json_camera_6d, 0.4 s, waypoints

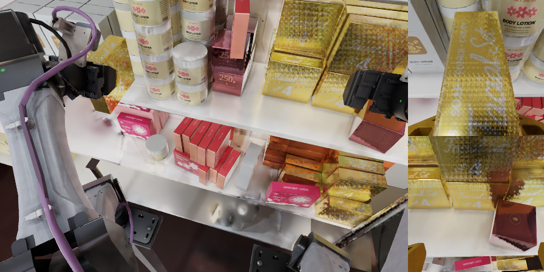R 333 -79 438, 26 -30 92, 95 23 -20, 93. L -229 -140 533, 20 -35 91, 96 24 -12, 42. Camera 498, 0 -62 -78
{"right": {"position": [0.333, -0.079, 0.438], "rotation": [0.152, -0.924, -0.350, 0.953, 0.232, -0.197], "gripper": 0.093}, "left": {"position": [-0.229, -0.140, 0.533], "rotation": [0.178, -0.906, -0.385, 0.963, 0.241, -0.123], "gripper": 0.042}}

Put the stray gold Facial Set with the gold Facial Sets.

{"right": {"position": [0.333, -0.079, 0.438], "rotation": [0.152, -0.924, -0.350, 0.953, 0.232, -0.197], "gripper": 0.093}, "left": {"position": [-0.162, -0.100, 0.487], "rotation": [0.265, -0.898, -0.351, 0.872, 0.379, -0.310], "gripper": 0.022}}
